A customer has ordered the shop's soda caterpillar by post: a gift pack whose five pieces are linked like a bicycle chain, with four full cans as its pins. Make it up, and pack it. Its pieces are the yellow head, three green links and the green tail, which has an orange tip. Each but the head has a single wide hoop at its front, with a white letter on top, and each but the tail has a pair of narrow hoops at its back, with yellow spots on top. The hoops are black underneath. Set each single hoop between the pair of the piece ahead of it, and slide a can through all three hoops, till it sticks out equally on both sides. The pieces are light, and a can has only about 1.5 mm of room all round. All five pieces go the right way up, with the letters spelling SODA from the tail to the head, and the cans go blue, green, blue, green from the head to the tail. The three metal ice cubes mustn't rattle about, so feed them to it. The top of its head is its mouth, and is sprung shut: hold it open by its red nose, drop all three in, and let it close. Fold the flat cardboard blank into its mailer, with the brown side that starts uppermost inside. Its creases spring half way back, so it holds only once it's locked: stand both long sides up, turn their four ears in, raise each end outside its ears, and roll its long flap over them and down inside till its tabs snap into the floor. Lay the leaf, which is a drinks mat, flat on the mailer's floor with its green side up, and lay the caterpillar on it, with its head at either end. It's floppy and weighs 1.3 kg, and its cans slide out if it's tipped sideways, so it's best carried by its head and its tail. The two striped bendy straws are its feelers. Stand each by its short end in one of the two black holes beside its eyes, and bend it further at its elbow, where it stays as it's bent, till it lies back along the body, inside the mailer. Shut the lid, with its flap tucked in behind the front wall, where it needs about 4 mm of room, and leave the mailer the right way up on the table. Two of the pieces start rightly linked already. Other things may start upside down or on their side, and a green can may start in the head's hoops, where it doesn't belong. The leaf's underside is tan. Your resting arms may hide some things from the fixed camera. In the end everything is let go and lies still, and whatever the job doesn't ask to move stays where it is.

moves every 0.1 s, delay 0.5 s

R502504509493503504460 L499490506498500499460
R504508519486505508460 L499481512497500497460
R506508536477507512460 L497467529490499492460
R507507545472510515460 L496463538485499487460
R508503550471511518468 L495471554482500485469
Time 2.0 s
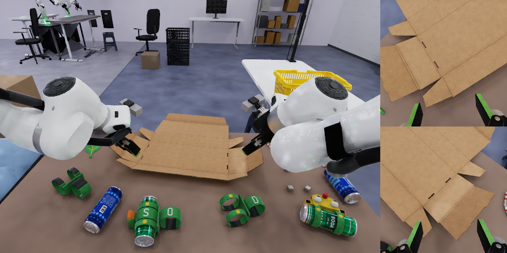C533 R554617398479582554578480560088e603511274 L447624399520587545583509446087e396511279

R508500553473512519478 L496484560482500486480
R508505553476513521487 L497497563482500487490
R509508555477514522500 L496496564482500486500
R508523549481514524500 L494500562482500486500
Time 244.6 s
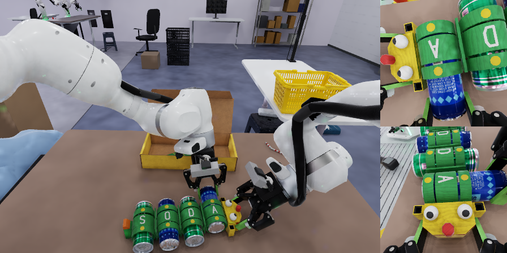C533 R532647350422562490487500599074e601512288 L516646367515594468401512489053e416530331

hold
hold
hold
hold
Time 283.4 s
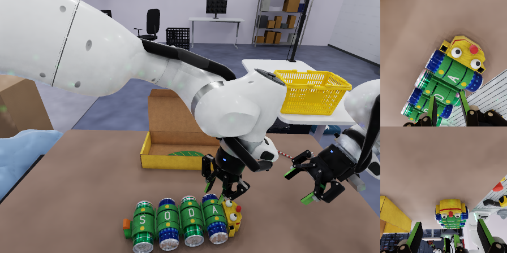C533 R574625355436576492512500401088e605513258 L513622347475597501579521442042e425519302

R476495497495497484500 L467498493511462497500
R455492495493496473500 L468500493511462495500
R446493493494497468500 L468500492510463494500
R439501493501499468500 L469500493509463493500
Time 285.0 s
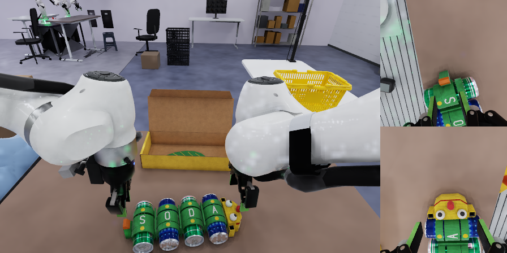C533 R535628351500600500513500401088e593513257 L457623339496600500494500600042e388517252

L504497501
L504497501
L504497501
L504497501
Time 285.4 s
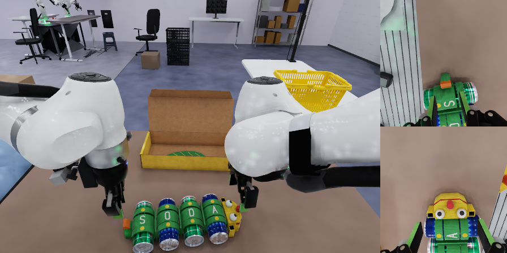C533 R535628350500600500513500401088e593513257 L455624338499600500487500599042e387519249

L504497501
L503498500
L502499499
hold
hold
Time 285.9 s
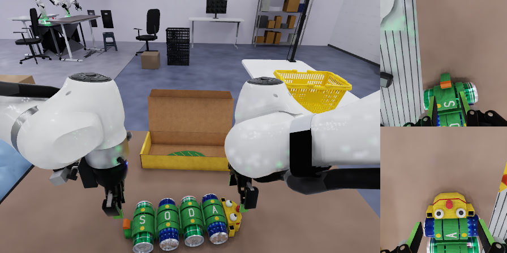C533 R534628350500600500512500401088e593513257 L455624338499600500487500599042e387519249

L503507500
L505514499500499499500
R499516499 L506520500
R499531498500501500500 L505520500501500498500
R499543500 L504527501
R500541503 L502537500
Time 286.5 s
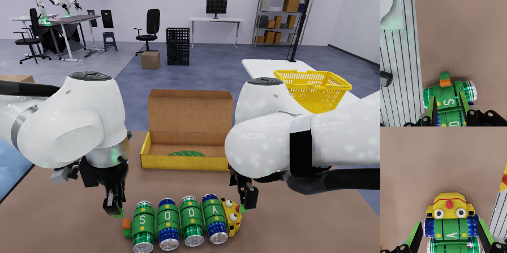C533 R534628350500600500512500401088e592513257 L456623338499600500487500599042e387518250

R500529503 L502532501
R499519502 L502519501
R499508502 L502505501
R500505501 L501504500
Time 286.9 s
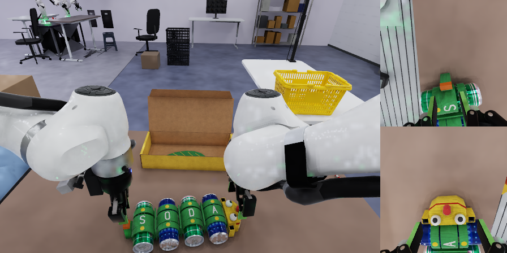C533 R534636349500600500512500401088e592513261 L457631338501600500487500599042e389517253

R501503501 L501503501
R501501501
R500500501500500500460 L500500501500500500460
R500500501500500500460 L500500500500500500460
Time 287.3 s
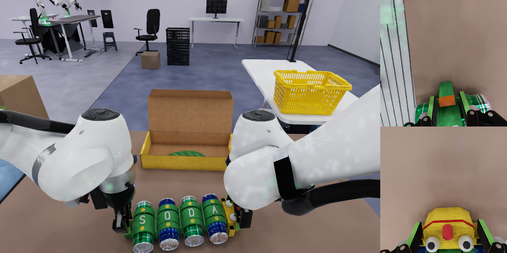C533 R534647349500600500511501401088e590512271 L458642338501600500487500599042e393514260

R500500501500500500460 L500500500500500500462
R500501501499500500460 L500500500500500500472
R500501501499500500460 L500500500500500500476
R500501501499500500460 L500500500500500500476
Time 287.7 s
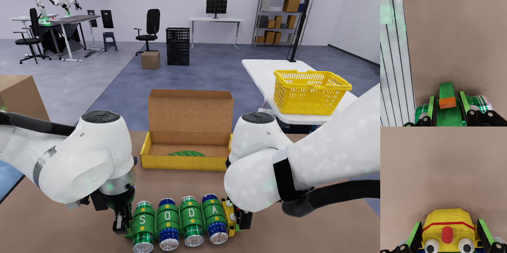C533 R534648349500600501511501401085e589512272 L458643338501600500487500599038e394514260

L500500500500500500476
hold
hold
hold
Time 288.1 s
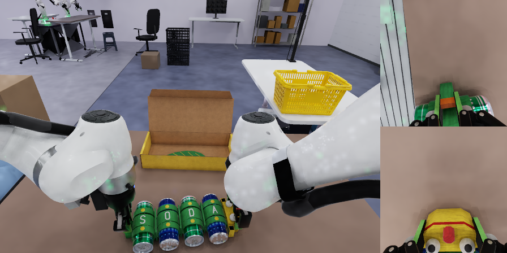C533 R534648349500600501511501401075e589512272 L458642338501600501487500599024e394514260

hold
R500484501 L500484500
R500468501 L500467500
R499453501 L500453500
R499454498 L499454499
R502458501 L497459501
R503458504 L497458503
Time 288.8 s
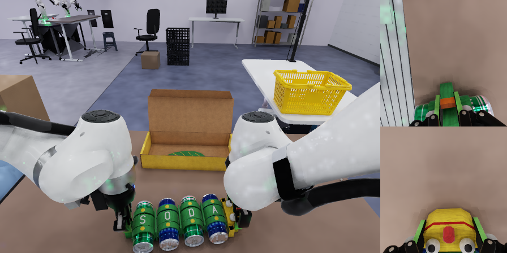C533 R534648349500600500511500401075e590512271 L458642338501600500487500599024e393514259

R502459511 L497459512
R503463517500501499490 L497463520500501501490
R505477527 L498478532
R505488531500502499490 L499489537499502501490
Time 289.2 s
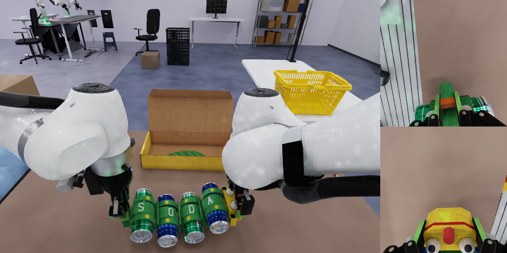C533 R534630349500600500511500401075e592513258 L458624338502600501487500599024e388518250

R504495533 L499495539500502501490
R503495522 L499494526
R502494521500501500490 L498494525501501500490
R503496524500502499490 L498496529500502500490
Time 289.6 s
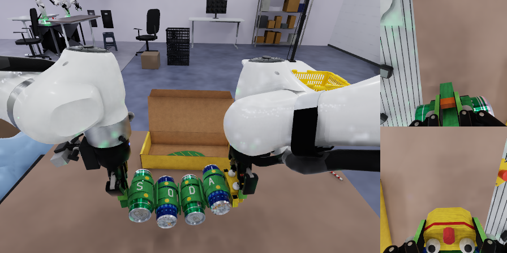C533 R534617354500600500510500401075e592514255 L458612343502600501488499599024e387518250

R504497534 L499497541500502501490
R504497526 L499497530
R503497521500501500490 L499496526501501501490
R502495524501502499490 L497494529501502500490
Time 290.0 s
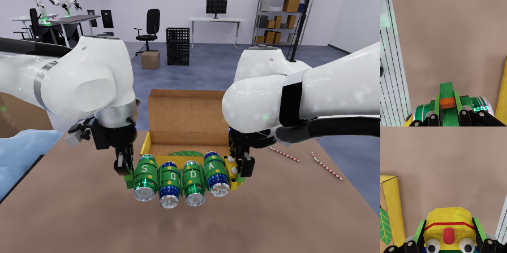C533 R534616364500600500509500400075e591512265 L459610356501600500490500599024e394514261

R503496534 L497496541
R504498526 L499498530
R504497522500501500490 L499496527501502501490
R504495523501502499490 L498494529
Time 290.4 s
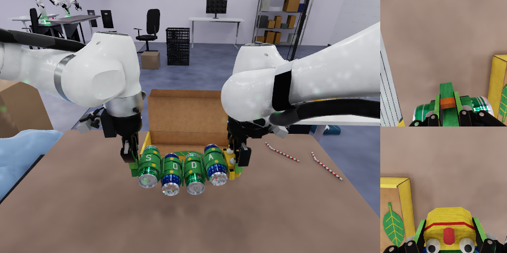C533 R535616374500600499506499400075e591512277 L460610368501600500493500600024e399512273

R504495533 L497495541501502501490
R505498525500501499490 L498498530
R504497522499502499490 L498496527
R504494524 L497494529501502501490
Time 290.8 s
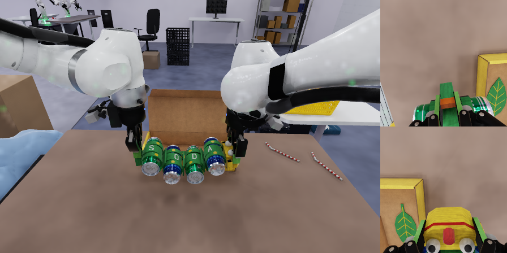C533 R535616384499600500504500400075e592512285 L460611379502600499495501600024e402511281

R504495533500502499490 L497495540
R505497525 L497498529
R505497521 L498496526500501501490
R504494523501501499490 L496493529500502501490
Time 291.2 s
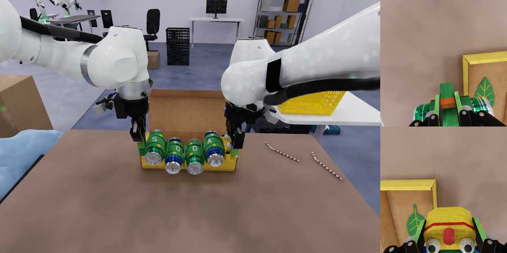C533 R536617394499600500502500400075e594513295 L461611391502600500498500600024e405512291

R504495531500502500490 L496494539
R505498524 L497498530500501501490
R505497518500501498490 L497496521
R503494515 L496493518501501501490
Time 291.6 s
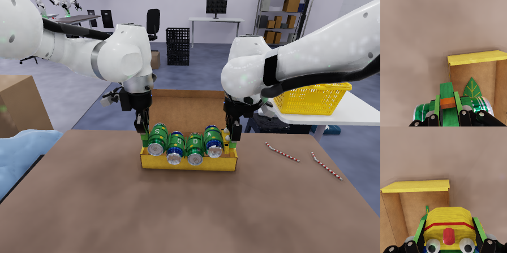C533 R537617403499600500500500400075e595516304 L462611403502600500500500600024e408514301

R503495516 L495494521
R505497515499501500490 L496497519501501501490
R505497511 L497497514
R504495509 L496495511
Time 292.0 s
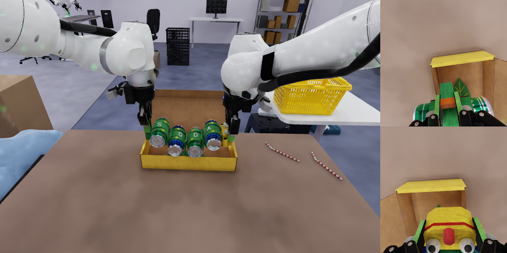C533 R537617413499600499498499400075e596519312 L462611414502600499502501600024e410517310

R503495508 L495495510
R503496508 L495496510
R504496508501501499490 L495496510500501502490
R504496507 L495496510
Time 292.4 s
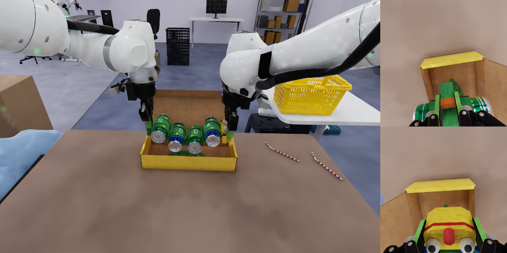C533 R537616418499600500496500400075e596522316 L463611421503600500504500600024e411519315

R504496506 L496496508
R504497504 L495496505
R504497502 L495496503
R504496502 L495496502
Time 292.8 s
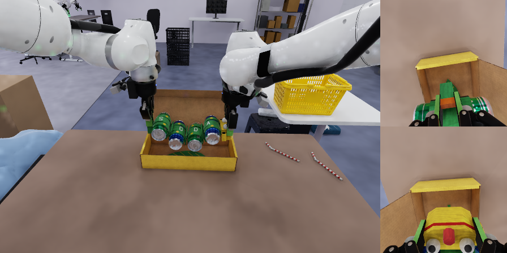C533 R537616421499600500496499400075e596523318 L463610424502600500504500600024e412521317

R504496502 L495496502
R504495502 L495496502
R504495502 L495496503
R504496502 L495496503
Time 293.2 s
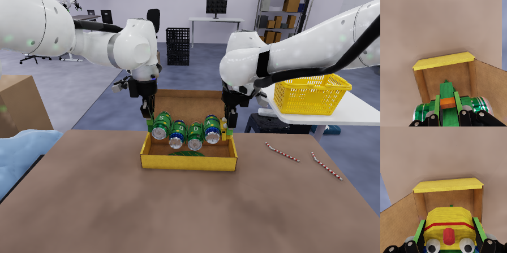C533 R537616422499600500496500400075e596523319 L463610425502600499505501600024e412522319

R504496501 L495496502
R504497501 L496497501
R504497501 L496497501
R505497501 L496497502
R505496502 L496497502
R505502502 L496502502
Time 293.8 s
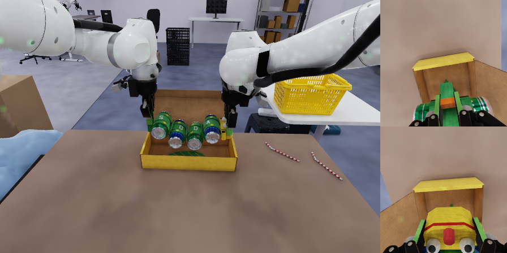C533 R537616422499600500496500400075e596523319 L463610426501600499505501600024e412522319

R505507502 L497508502
R505514503 L497516503
R505517504 L498519504
R505518503 L497519503
R504518502 L497518502
R504517502 L497518502
R504517503 L497519503
R505517503 L497519503
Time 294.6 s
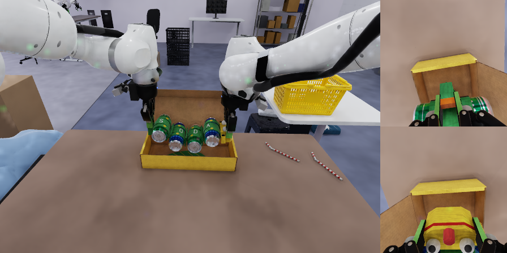C533 R537622422499600500496500400075e596525321 L463616426501600499505501600024e413523320

R505518502 L497519502
R504518502 L497518502
R504516502 L497517503
R503509503 L498510503
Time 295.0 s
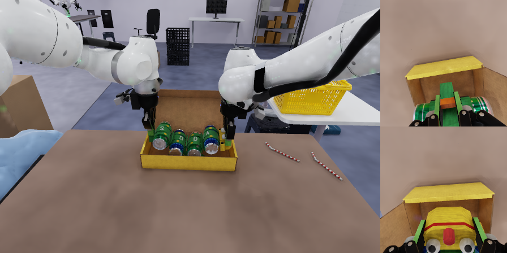C533 R537631422499600500496500400075e596526324 L463625426501600499505501600024e413524322

R501508502 L500510501
R500507502 L501509500
R501509502 L501511501
R501508502 L501510501
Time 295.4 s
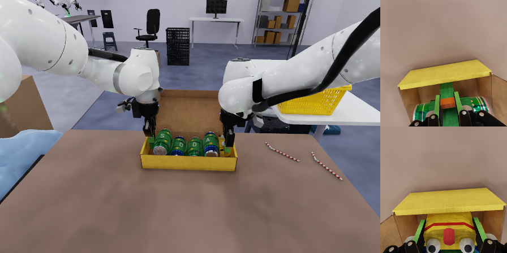C533 R538639422499600500496500400075e595528326 L462633426501600499505501600024e414525324

R501504502 L501505501
R500503502 L501504501
R500505502 L501506501
R500507502 L501509501
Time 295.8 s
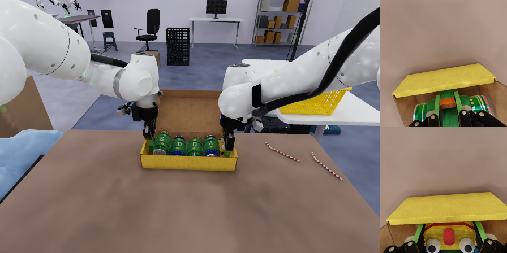C533 R538643422500600500496500400075e595529327 L462637426501600499505501600024e414526326

R500507501 L501507501
R500505501 L502502501
R500504501 L502500500
R499504501
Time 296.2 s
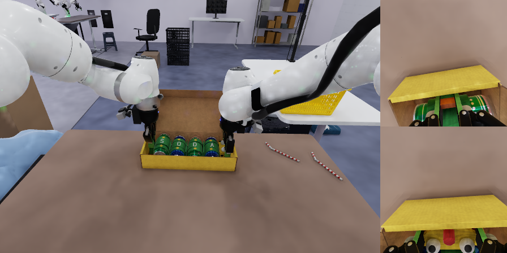C533 R539645422500600500496500400075e595530328 L462639426501600499505501600024e415527327

R499503501
R499503501
R499503501
R499503501
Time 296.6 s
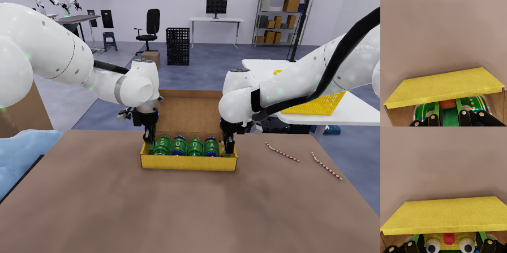C533 R539646423500600500495500400075e595530328 L462641426501600499505501600024e415527327

R499503501
R499503501
R499503501500500500514 L500499500500500499514
R499503501500500500512 L500499500500500499512
R499503501500500500512 L500499500500500500512
R500502501500500500506 L499501499500500500505
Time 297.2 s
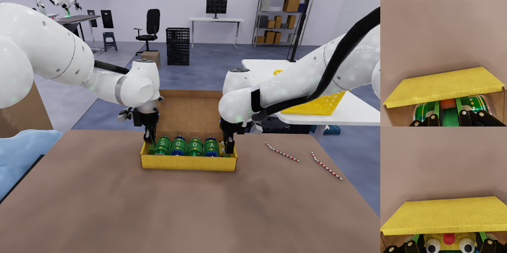C533 R539646423500600500495500400075e595530329 L462641426501600500505500600024e415527327

L499502499
L499502500
R501486500 L498488500
R501473500 L498475500
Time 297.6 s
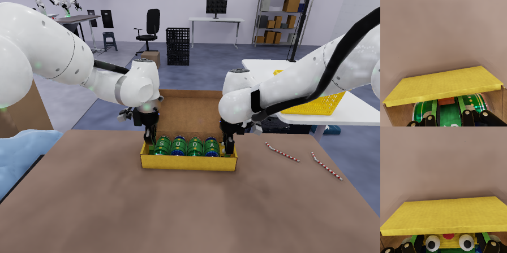C533 R538646422499600500496500400084e595530329 L463640427501600500505500600034e415527327

R509454494501493500500 L504454495501505500500
R517447489502486500500 L510444490503511499500
R535465480504473500460 L524448482508524499500
R545486476506464500460 L531457477512534499500
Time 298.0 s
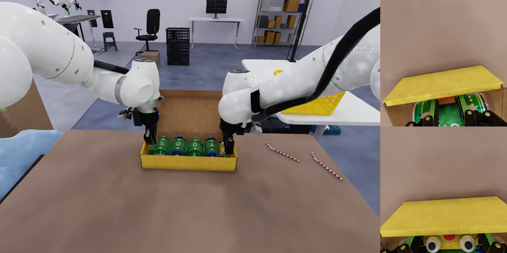C533 R538646423499600500495500400087e595530328 L463640427501600501505499600036e415527326

R531503482504477501460 L520482484508521499500
R530501490505477501460 L520483484507521499500
R516497496503481499466 L511491495504516500500
R534499494505478500476 L527478482506523498500
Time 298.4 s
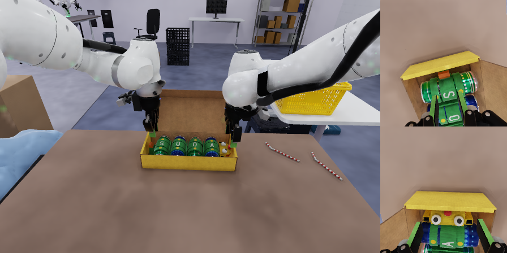C533 R545626420500600504519504402084e597522317 L468617424503600507524492597036e413521317

R523500495504481499486 L513487488503517500500
R533500503506476499500 L524479483504522497500
R522500505504482498500 L514489490502516499500
R532501509505478498500 L527479483503522496500
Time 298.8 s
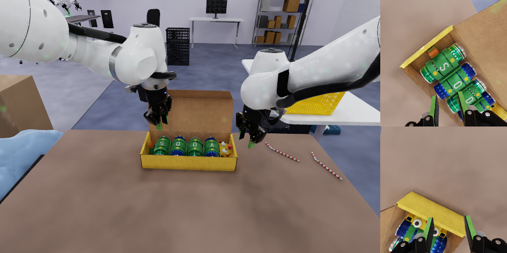C533 R558626415497599510551510415044e599516306 L479608417509598518553480582036e411516307

R520501505504481498500 L513488490502516498500
R530503518507476497500 L525480483500521494500
R534507529509464494500 L529476479501531493500
R535511544510460493500 L540467474501536488500
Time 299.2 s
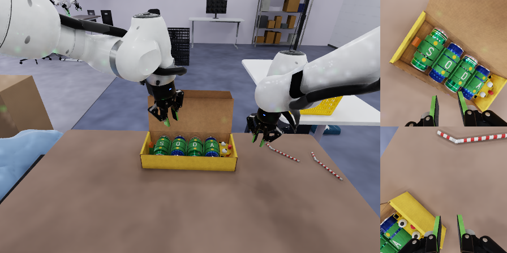C533 R570626416496599516575514435030e600514301 L488600411517596520574474562036e410515301

R530514549510460492500 L536467474501534487500
R517512545509466492500 L528475481500529487500
R515510535508473493500 L525480485500523488500
R509504518504486496500 L512491494500512494500
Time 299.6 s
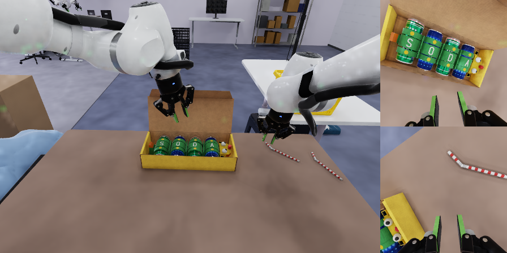C533 R579627421494597522593513466030e602515302 L496593406527595517588468537036e410514298

R503500506501497499500 L503499498500503498500
R498498499 L499503501
R498499499 L499502501
hold
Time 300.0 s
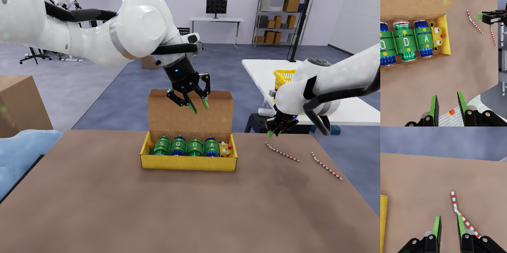C533 R590632439491594531598503520030e608520313 L511580396548588502588452495036e410513296

hold
hold
hold
R500515503
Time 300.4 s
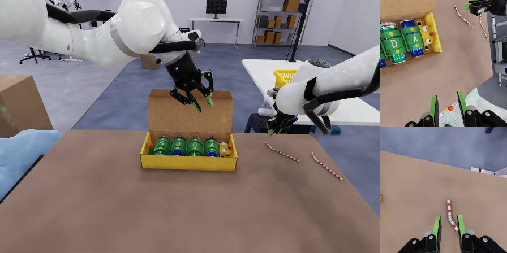C533 R591632442490594533596500527030e610522316 L513578395551586499585449489036e410514297

R499529506
R498537509
R498533509
R499520506
R499514505
R500508503
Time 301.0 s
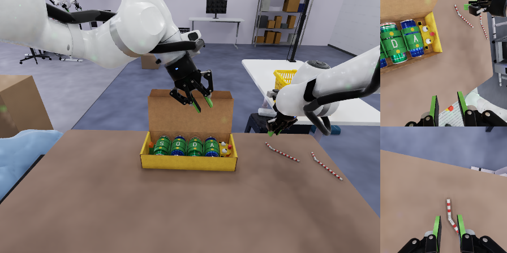C533 R591638443491594532596500527030e611523319 L512579395551586499585449489036e410514297

R500505503
R499502502
hold
R500499501500500500471
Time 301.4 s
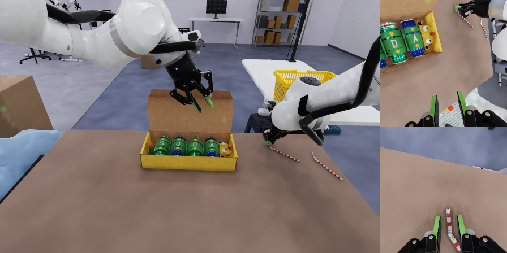C533 R591648445490594532596500527030e612528325 L512579395551586499585449489036e410514297

R500500501500500500471
R500500500500500500473
R500500500500500500483
R500500500500500500493
